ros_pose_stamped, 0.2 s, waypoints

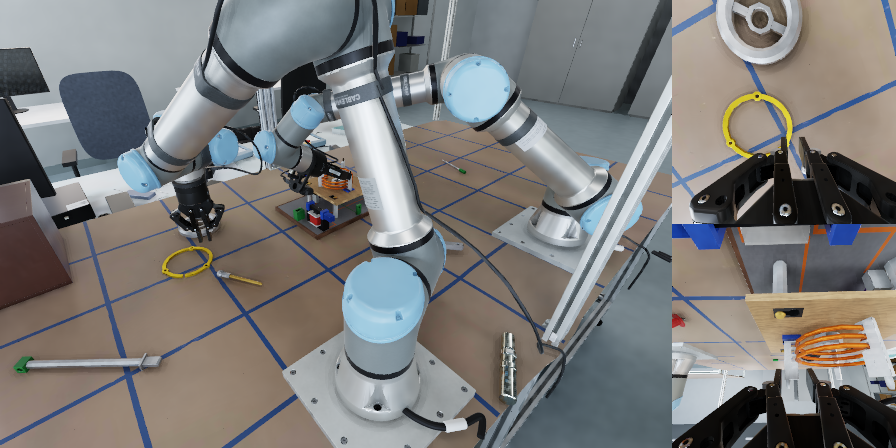R 510 19 146, 2 -86 -50, 100 3 0, 34. L 557 466 78, 0 0 -100, -43 -90 0, 19. Camera -235 641 579, 66 -52 -54, -63 -78 -1
right_pose: {position: {x: 0.5097, y: 0.0189, z: 0.1462}, orientation: {x: 0.606, y: 0.620, z: -0.347, w: 0.358}}
right_gripper: {position: 0.0344}
left_pose: {position: {x: 0.5571, y: 0.4663, z: 0.0778}, orientation: {x: 0.976, y: -0.220, z: 0.000, w: 0.002}}
left_gripper: {position: 0.0192}

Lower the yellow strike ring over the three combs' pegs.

right_pose: {position: {x: 0.5081, y: 0.0344, z: 0.1523}, orientation: {x: 0.604, y: 0.620, z: -0.349, w: 0.358}}
right_gripper: {position: 0.0338}
left_pose: {position: {x: 0.5569, y: 0.4664, z: 0.0776}, orientation: {x: 0.976, y: -0.220, z: 0.000, w: 0.002}}
left_gripper: {position: 0.0199}
